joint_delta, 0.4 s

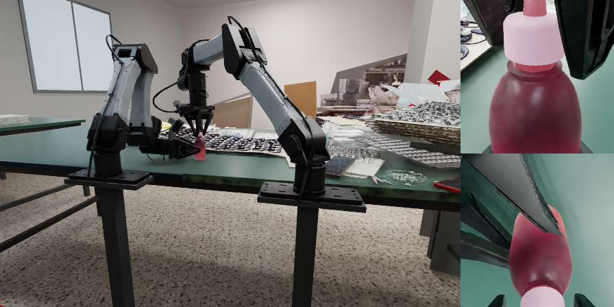R joints 51 138 132 -85 0 -13, 290 108 101, -2 -1 -100, 90 -44 -1, 32. L joints 7 126 25 71 82 30, 289 118 40, 25 -97 -7, -97 -25 2, 30. Camera -548 -216 227, 94 24 -22, 25 -97 0

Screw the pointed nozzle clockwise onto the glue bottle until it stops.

R499504514491501499481 L500500500500501500490
